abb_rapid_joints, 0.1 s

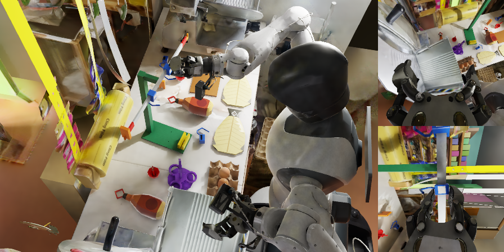R joints 48 -29 -28 -125 -71 4 37, 526 -137 370, 92 38 0, 0 0 100, 34. L joints -12 34 -55 -130 -41 7 -77, 254 348 399, 78 -22 -58, -26 -97 2, 121. Camera 239 700 1335, 14 -53 -84, -97 -26 1
T_ROB_R: MoveAbsJ [48.3,-28.9,-27.5,-125.5,-71.4,3.6,36.8], vmax, fine, tool0;
T_ROB_R: g_MoveTo 34.4;
T_ROB_L: MoveAbsJ [-12.5,34.0,-54.6,-130.0,-41.1,6.7,-76.5], vmax, fine, tool0;
T_ROB_L: g_MoveTo 120.6;

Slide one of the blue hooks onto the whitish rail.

T_ROB_R: MoveAbsJ [48.6,-27.7,-27.8,-125.7,-71.8,3.1,36.1], vmax, fine, tool0;
T_ROB_R: g_MoveTo 20.6;
